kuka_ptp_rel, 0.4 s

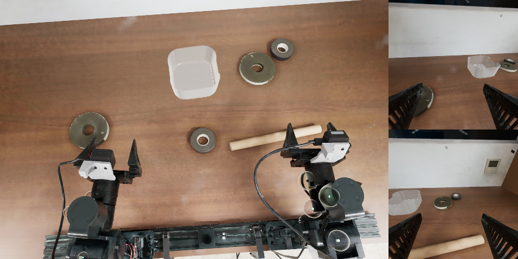R joints 3 2 1 -6 5 2, 246 -253 181, 99 -5 -10, -5 -100 -3, 93. L joints -7 1 1 -6 -1 0, 243 218 172, 99 -13 -11, -13 -99 0, 93. Camera 60 30 791, 31 -1 -95, -7 -100 -1

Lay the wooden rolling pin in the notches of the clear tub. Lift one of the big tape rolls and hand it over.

R: PTP_REL {A1 -7.17, A2 3.23, A3 1.08, A4 0.16, A5 -10.48, A6 -4.08}
L: PTP_REL {A1 6.13, A2 8.17, A3 2.88, A4 0.36, A5 5.97, A6 0.99}
